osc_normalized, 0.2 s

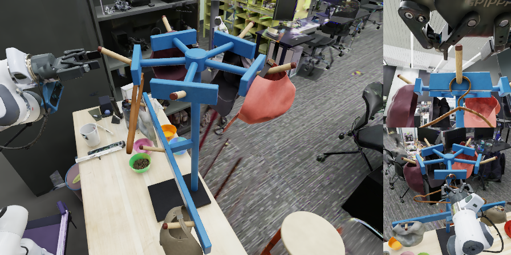R 493 103 740, 99 -7 8, -7 -100 0, 65. Camera 552 -579 1039, 23 71 -67, 95 -31 0

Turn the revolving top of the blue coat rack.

[-0.002, 0.003, -0.001, 0.005, 0.000, -0.005, -0.49]
